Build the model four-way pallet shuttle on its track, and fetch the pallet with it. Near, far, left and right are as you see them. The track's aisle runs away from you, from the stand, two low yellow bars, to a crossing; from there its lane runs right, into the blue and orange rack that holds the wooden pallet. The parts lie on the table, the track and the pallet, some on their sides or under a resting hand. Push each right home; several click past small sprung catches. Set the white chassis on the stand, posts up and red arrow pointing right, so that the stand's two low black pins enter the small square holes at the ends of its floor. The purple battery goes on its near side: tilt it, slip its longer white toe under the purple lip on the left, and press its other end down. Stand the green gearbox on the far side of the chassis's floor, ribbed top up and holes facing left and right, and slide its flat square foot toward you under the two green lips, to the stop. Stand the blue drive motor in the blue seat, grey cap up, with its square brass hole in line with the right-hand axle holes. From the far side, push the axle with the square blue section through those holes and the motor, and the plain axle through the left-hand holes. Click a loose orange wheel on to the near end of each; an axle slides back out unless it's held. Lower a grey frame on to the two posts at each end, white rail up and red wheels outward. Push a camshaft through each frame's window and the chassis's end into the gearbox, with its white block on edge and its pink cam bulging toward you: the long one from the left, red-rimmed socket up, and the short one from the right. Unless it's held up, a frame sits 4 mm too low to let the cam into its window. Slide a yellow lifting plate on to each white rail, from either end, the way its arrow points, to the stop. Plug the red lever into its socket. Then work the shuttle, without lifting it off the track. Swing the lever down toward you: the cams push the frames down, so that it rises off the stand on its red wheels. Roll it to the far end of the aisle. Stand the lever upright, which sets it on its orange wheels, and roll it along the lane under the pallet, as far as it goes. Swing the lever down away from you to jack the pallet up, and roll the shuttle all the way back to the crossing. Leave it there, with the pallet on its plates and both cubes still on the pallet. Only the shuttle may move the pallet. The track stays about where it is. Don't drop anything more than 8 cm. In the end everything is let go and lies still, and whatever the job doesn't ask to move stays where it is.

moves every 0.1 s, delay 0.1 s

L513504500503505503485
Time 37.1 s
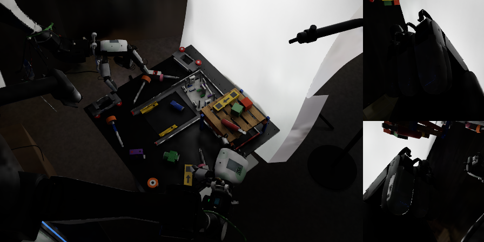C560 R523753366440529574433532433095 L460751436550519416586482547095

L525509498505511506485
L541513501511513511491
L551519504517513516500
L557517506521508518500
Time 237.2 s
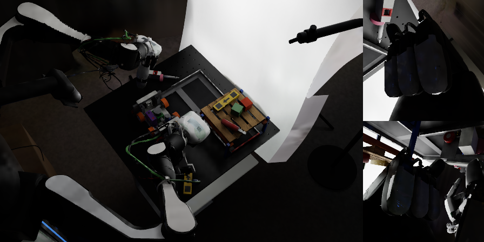C560 R500761391455562564418499443031 L470764452531591473524520595084

L497519509500492504500
L500508501
L502501498
hold
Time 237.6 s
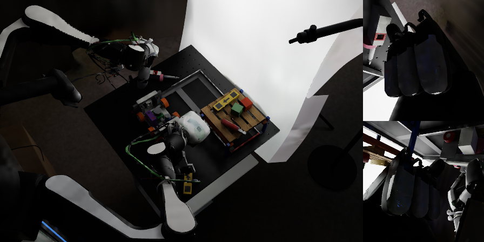C560 R500761391455562564418499443031 L469769454530592475516521596084

hold
hold
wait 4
L502500508504500494460
L505501517507500488460
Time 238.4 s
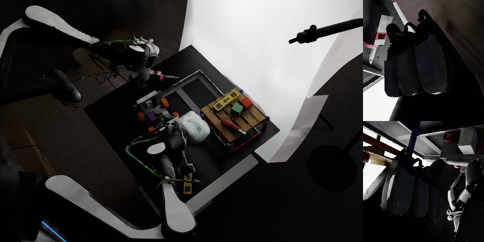C560 R500761391455562564418499443031 L471769454534591476517519597072

L504502523510501484472
L503503528511499482488
L501511523509500488500
L499519516506500494500
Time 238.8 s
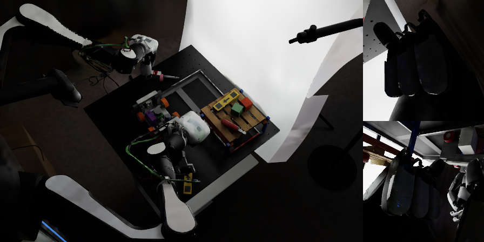C560 R500761391455562564418499443031 L474770463554583489518502598043

L499522508503500498500
L500522501
L500518500
L500515499
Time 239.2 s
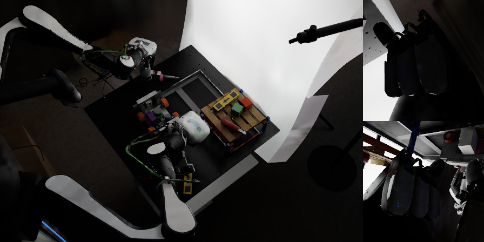C560 R500761391455562564418499443031 L474778465556582490518499598043

L500508499500501500460
L500503500500501500460
L499501501500500500475
L499501501500500500489
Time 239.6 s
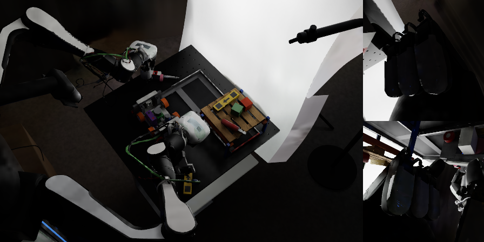C560 R500761391455562564418499443031 L474780464556582490518500598017

L499500501500500500489
L499500501500500500489
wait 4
R497499508497500500540 L499490499
R495498516494501500540 L499480499
R481494531490500502540 L496473500500505499490
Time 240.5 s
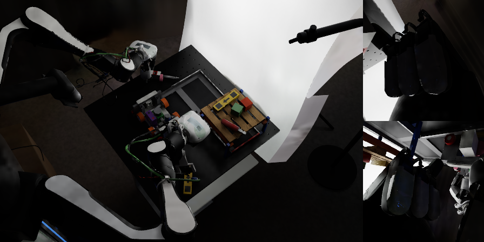C560 R500761392457566561417498444053 L473778464555583489519501598017

R470493539485498503537 L492471500501510498490
R458490548483496505528 L480481499501518499490
R451490551482495505519 L472490497501524499490
R450490552481494505511 L466495496501528499490
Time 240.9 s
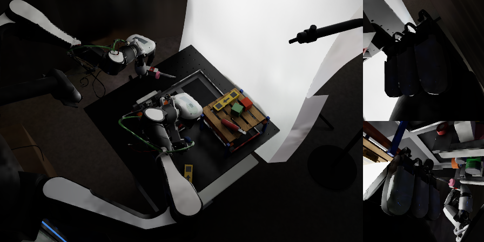C560 R492758405455579541419483444083 L469771461553581476543499590017

R450490551480494504507 L464496496501530499490
R455490544484495503506 L465496496501529501490
R459491536487495502505 L465497497502527503490
R473495521492497501505 L475501495502519503490
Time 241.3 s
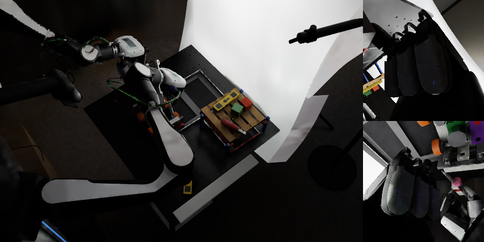C560 R478755419451585518423468445086 L458771457542579455574499567017

R486498510 L483505495503513503490
R496501503 L496507493501506501490
R500501501 L503508490501503501490
L505505492
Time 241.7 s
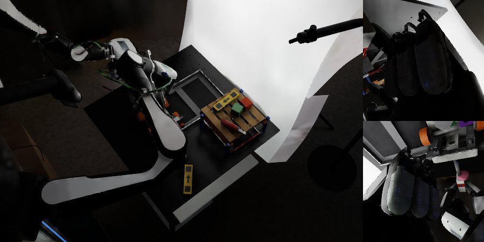C560 R475754422450585516424466445087 L454773455533582453582500558017

L504501495
L503499499
L502498501
L502498501
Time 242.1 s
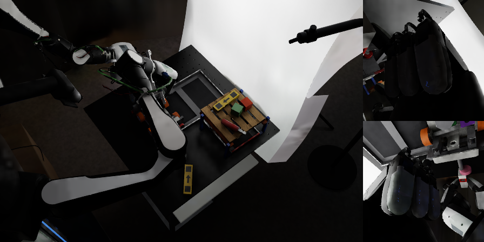C560 R475754422450585516424466445087 L455774453532582452582501557017

L502498501
hold
hold
hold
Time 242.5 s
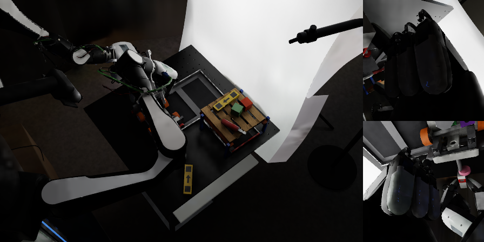C560 R475754422450585516424466445087 L455774453533581452582501558017

hold
R502506499506500496500 L502499498
R505512498511501492500 L504497497501501499490
R506518495514500489500 L505497496
R507520495517500487500 L504498495
R505519496514499489500 L503499497
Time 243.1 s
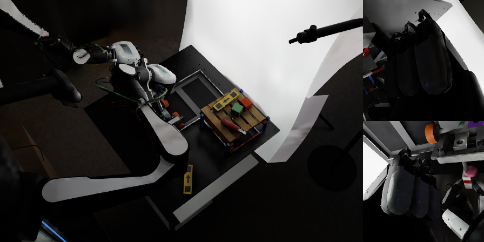C560 R476759423462585536419487443087 L456772453534582454582499557017

R503518496508499493500 L502500498
R501518499504499497500
R500519501
R499517500
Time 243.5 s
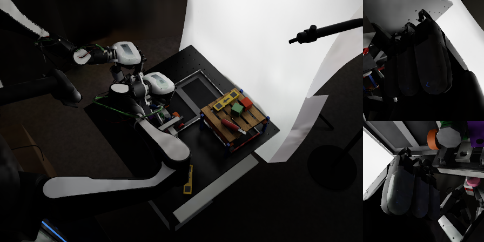C560 R477766423466584542419496442087 L457772452534582453582499557017

R498514500
R498507501500499500471
R499503501500499500471
R499501501500500500479
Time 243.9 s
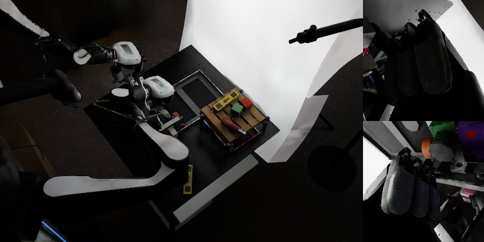C560 R477769423466585541419496441074 L457772452534582453582499557017

R500501500500500500491
R500500500500500500491
R500500500500500500491
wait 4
L500500498
L501500496
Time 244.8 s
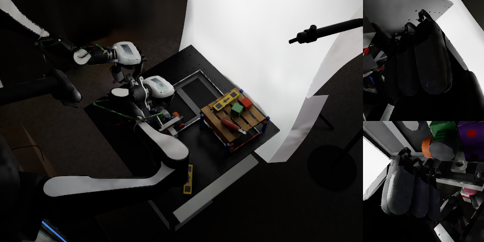C560 R477769423466585541419496442074 L457773452534582453582499557017

L503500494
L505500492
L505500493
L505500493
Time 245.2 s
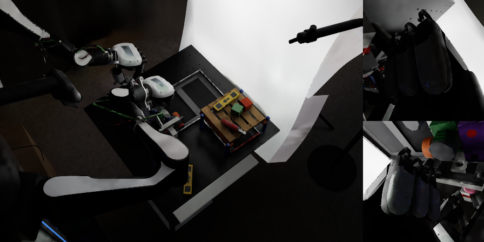C560 R477769423466585541419496442074 L458773450533582454582499557017

L505500493
L505499493
L505499493
L505500493
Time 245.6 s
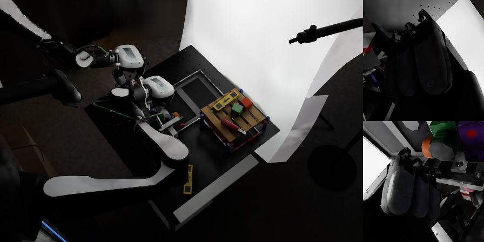C560 R477769423466585541419496442074 L459773449533582454582499557017

L505500493
L506499492
L506499492
L505499492
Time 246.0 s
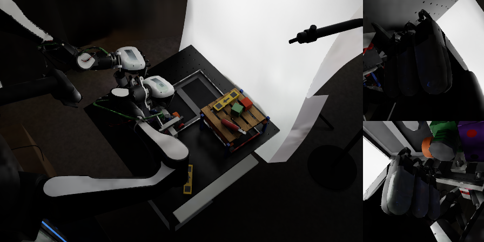C560 R477769423466585542419496442074 L461773447533582454582499557017

L505500492
L506500492
L506499492
L504499495
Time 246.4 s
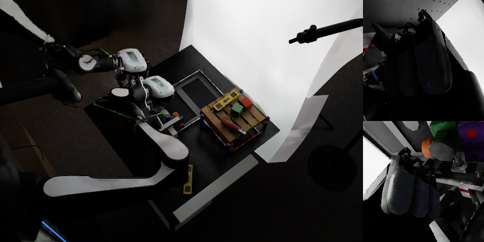C560 R477769423466585542419496442074 L462773444533582454582499557017

L502499497
L501499498
L501499498
L501499498
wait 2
R499498499 L502501498
R499496499 L503501497
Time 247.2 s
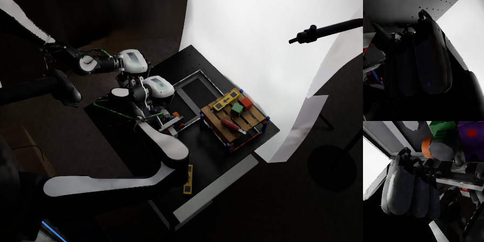C560 R477769423466585542419496442074 L463773444533582454582499557017

R500495499 L503501495
R501494500 L504501495
R501494500 L504501495
R500494500 L504501495
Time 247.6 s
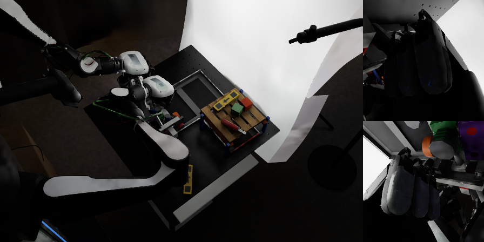C560 R477768423466585541419496441074 L464773441534582453582499557017

R500495500 L504500495
R500496500 L504500494
R500499500 L504500494
R500501500 L504500494
